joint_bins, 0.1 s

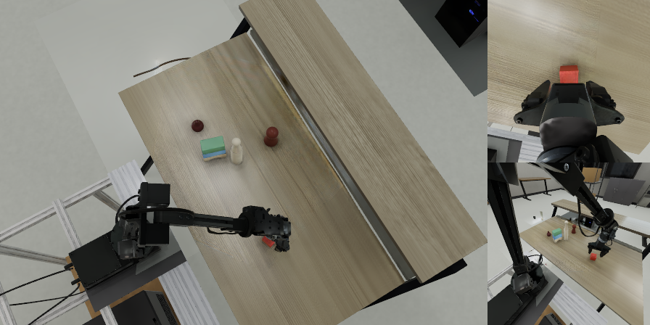R joints -28 13 21 -1 55 -47, 276 -152 63, 0 -1 -100, 30 -95 1, 49. Camera 150 -235 1105, 15 25 -96, 87 -49 1

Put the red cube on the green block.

128 129 130 127 126 129 255
